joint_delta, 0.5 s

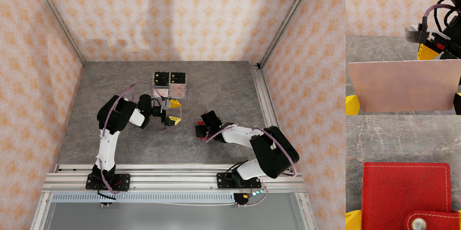R joints 31 83 30 -9 11 21, 266 -182 18, 49 6 -87, 12 -99 0, 81. L joints -22 128 52 70 65 2, 330 -28 92, -3 -100 -5, -100 3 7, 84. Camera -160 1 943, 49 0 -87, -1 -100 0

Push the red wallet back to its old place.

R500500500500500500496 L505488529518528477496
